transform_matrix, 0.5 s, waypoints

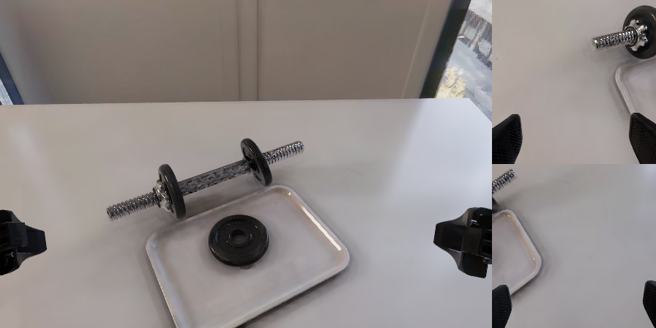R 223 -258 164, 72 12 -68, -7 -97 -25, 100. L 231 246 153, 65 -13 -75, 10 -96 25, 78. Camera -2 -16 460, 77 1 -64, 0 -100 -2
right matrix: 0.689 -0.065 0.721 0.223 -0.222 -0.967 0.125 -0.258 0.689 -0.246 -0.681 0.164; gripper: 0.100
left matrix: 0.755 0.101 0.648 0.231 0.238 -0.963 -0.128 0.246 0.611 0.251 -0.751 0.153; gripper: 0.078

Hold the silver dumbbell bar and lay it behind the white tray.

right matrix: 0.775 -0.458 0.436 0.318 -0.593 -0.766 0.250 -0.184 0.219 -0.452 -0.865 0.162
left matrix: 0.728 0.560 0.395 0.326 0.667 -0.713 -0.217 0.146 0.160 0.422 -0.893 0.158
